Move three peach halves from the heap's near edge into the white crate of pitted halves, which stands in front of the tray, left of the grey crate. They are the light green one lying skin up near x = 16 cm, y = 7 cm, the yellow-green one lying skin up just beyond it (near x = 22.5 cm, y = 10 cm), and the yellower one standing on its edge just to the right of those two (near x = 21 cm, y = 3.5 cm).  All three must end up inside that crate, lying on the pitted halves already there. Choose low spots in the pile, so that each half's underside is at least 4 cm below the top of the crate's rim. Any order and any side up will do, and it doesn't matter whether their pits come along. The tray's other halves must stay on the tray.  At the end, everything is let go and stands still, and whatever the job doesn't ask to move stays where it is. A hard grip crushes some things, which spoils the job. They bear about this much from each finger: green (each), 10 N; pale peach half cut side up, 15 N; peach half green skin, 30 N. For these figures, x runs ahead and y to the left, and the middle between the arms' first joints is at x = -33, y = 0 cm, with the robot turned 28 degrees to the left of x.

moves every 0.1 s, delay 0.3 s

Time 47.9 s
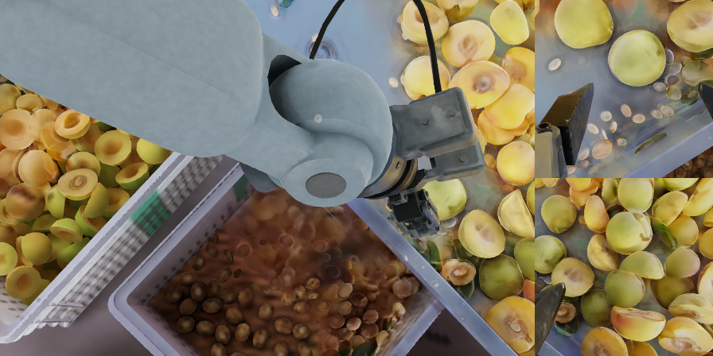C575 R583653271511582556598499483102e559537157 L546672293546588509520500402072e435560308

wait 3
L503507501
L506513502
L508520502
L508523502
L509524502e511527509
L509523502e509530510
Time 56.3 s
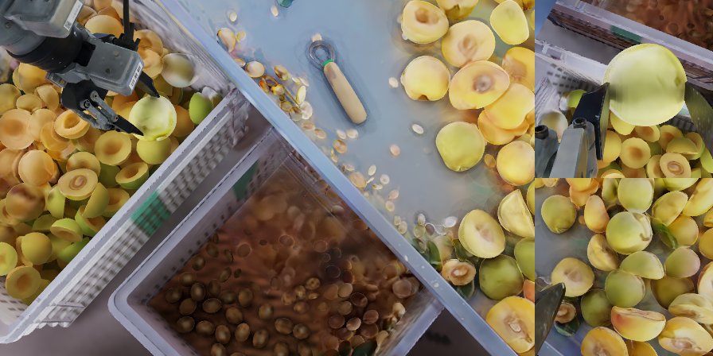C575 R583653271511582556598499483102e559537157 L464686318545588485466501406049e370560296

L479531507499505500500
L486519506
L486520505500503500500
L483525506500506500500
L477532508500505501500
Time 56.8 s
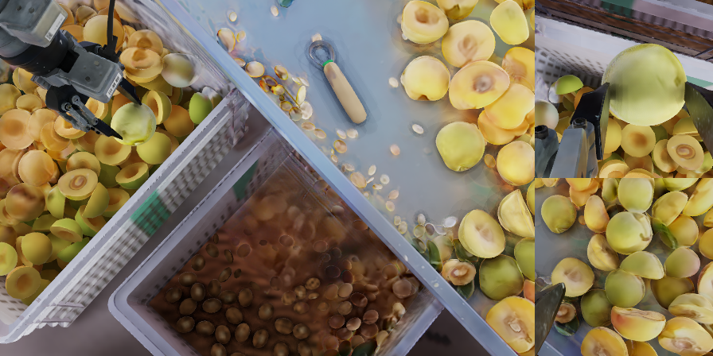C575 R583653271511582556598499483102e559537157 L456698320543588481459500409049e370567300

L485520506
L487521505500503500500
L486527506500506500500
L481534507500507501500
L490520506500504500500e502516507
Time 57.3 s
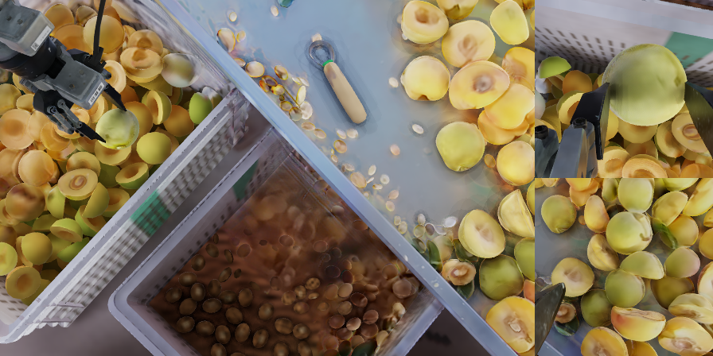C575 R583653271511582556598499483102e559537157 L448709322541588477451500413049e372572304

L493522505e501517506
L494529505
L490536503
L494523503
L498519503
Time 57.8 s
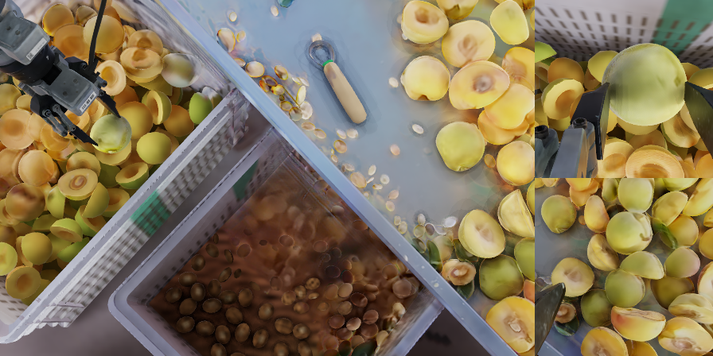C575 R583653271511582556598499483102e559537157 L443721324539588474444500417049e375580308

L501519503
L500520500
L500517501
L501510502
L500508502
